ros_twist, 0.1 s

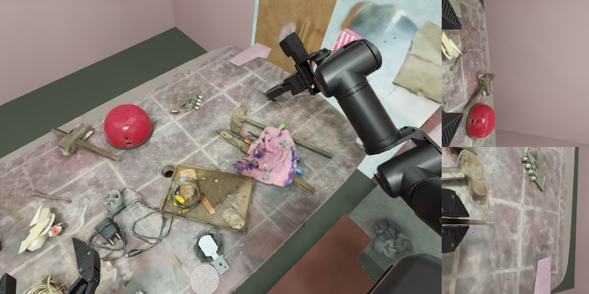R 595 -486 79, 59 9 -80, 12 -99 -2, 12. L 481 235 235, 95 -15 -27, -15 -99 1, 108. Camera 181 73 752, 43 -36 -83, -64 -77 0

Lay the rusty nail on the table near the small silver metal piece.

right_twist: {linear: {x: 0.128, y: 0.087, z: -0.012}, angular: {x: 0.08, y: 0.03, z: -0.50}}
right_gripper: {position: 0.000}
left_twist: {linear: {x: 0.000, y: 0.000, z: 0.000}, angular: {x: 0.00, y: 0.00, z: 0.00}}
left_gripper: {position: 0.108}
